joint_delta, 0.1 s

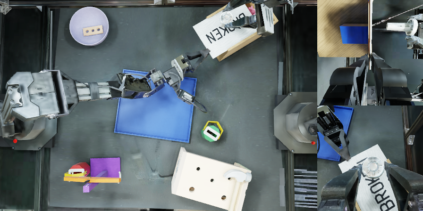R joints -66 -4 21 52 64 -90, 281 -172 215, -7 74 -67, 100 9 -1, 34. L joints 14 38 13 -19 -53 102, 210 -130 125, 47 -88 0, 1 0 100, 2. Camera 0 -8 853, 7 3 -100, 1 -100 -3

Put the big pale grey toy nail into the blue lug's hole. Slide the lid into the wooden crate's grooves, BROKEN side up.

R500500500500500500489 L503508486498506507498
